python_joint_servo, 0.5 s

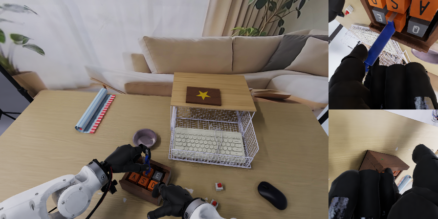R joints -114 -65 61 -124 -44 22 23, 268 7 96, -13 87 -48, -90 9 42, 57, tips -15 -110 213, 0 -179 209, -20 -127 106, -7 -125 94, 13 -116 90. L joints 74 -37 -31 -105 13 1 18, 396 40 149, -8 -92 -39, 100 -8 -2, 17, tips -12 140 204, 4 160 197, -19 130 106, -5 129 94, 12 123 88. Camera 93 -24 719, 70 1 -72, 1 -100 -1
right.servo_j([-1.981, -1.129, 1.058, -2.160, -0.772, 0.379, 0.401])
right.gripper.move(0.057)
right.move_thumb(-0.015, -0.110, 0.213)
right.move_index(0.000, -0.179, 0.209)
right.move_middle(-0.020, -0.127, 0.106)
right.move_ring(-0.007, -0.125, 0.094)
right.move_little(0.013, -0.116, 0.090)
left.servo_j([1.290, -0.641, -0.535, -1.832, 0.231, 0.009, 0.313])
left.gripper.move(0.017)
left.move_thumb(-0.012, 0.140, 0.204)
left.move_index(0.004, 0.160, 0.197)
left.move_middle(-0.019, 0.130, 0.106)
left.move_ring(-0.005, 0.129, 0.094)
left.move_little(0.012, 0.123, 0.088)

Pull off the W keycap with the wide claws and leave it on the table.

right.servo_j([-1.977, -1.124, 1.058, -2.184, -0.777, 0.407, 0.429])
right.gripper.move(0.060)
left.servo_j([1.267, -0.571, -0.578, -1.964, 0.169, 0.081, 0.257])
left.gripper.move(0.000)
